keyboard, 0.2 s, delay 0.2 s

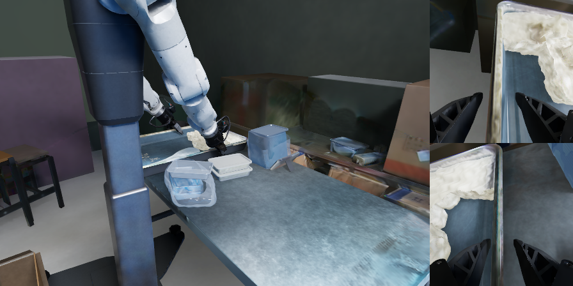R 24 474 1179, 32 79 53, 57 29 -77, 35. L -200 473 1466, 58 77 27, 58 -17 -80, 46. Camera 504, 0 34 94, 100 0 0

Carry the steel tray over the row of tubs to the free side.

R> x6 L> a1 f1 x6
